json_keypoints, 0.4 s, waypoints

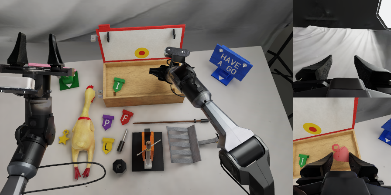R 537 -94 159, 55 2 -83, -19 -97 -15, 41. L 456 250 487, 86 -12 50, -11 -99 -6, 61. Camera 94 30 899, 43 -4 -90, -9 -100 0
{"right": {"points": [470.6, -96.7, 258.7, 542.7, -64.4, 163.4, 531.3, -123.6, 154.2]}, "left": {"points": [353.1, 264.3, 426.6, 451.5, 209.6, 484.7, 460.0, 290.2, 489.3]}}

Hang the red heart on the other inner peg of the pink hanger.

{"right": {"points": [441.3, -100.0, 289.7, 500.5, -64.3, 191.1, 499.0, -83.3, 185.3]}, "left": {"points": [320.5, 253.7, 444.6, 404.0, 180.5, 505.8, 424.1, 259.0, 517.5]}}
